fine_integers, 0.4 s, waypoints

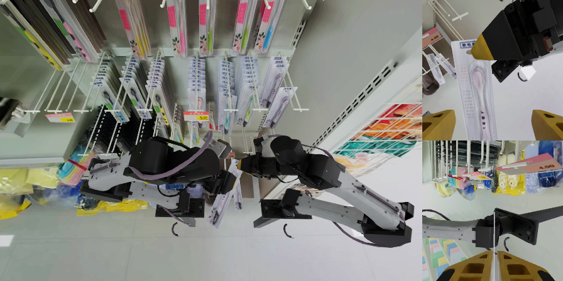R 90 -5 763, 21 79 -58, 3 -60 -80, 2. L 35 61 838, 23 -65 -73, -59 -69 42, 60. Camera -158 92 1382, 49 1 -87, 1 -100 0
9044,-534,76313,-21987,810,-2474,194,3477,6130,83753,23706,-6880,5679,6042

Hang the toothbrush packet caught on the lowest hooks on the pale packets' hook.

10045,-1400,78778,-21224,807,-2932,0,4034,6079,83122,24125,-6554,6042,5964
